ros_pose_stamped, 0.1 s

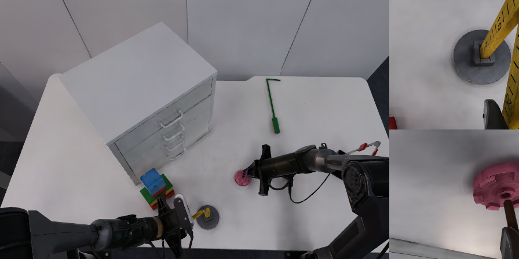R 275 -169 60, 11 59 -80, -98 19 1, 6. L 112 36 96, 22 -55 -81, -93 -36 -1, 29. Camera -11 6 892, 48 0 -88, -1 -100 -1
right_pose: {position: {x: 0.2748, y: -0.1687, z: 0.0601}, orientation: {x: -0.601, y: 0.734, z: 0.204, w: 0.243}}
right_gripper: {position: 0.0060}
left_pose: {position: {x: 0.1118, y: 0.0363, z: 0.0957}, orientation: {x: 0.782, y: -0.541, z: 0.258, w: 0.171}}
left_gripper: {position: 0.0293}

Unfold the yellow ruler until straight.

right_pose: {position: {x: 0.2748, y: -0.1687, z: 0.0600}, orientation: {x: -0.601, y: 0.733, z: 0.205, w: 0.243}}
right_gripper: {position: 0.0000}
left_pose: {position: {x: 0.1151, y: 0.0301, z: 0.0973}, orientation: {x: 0.755, y: -0.520, z: 0.330, w: 0.225}}
left_gripper: {position: 0.0304}
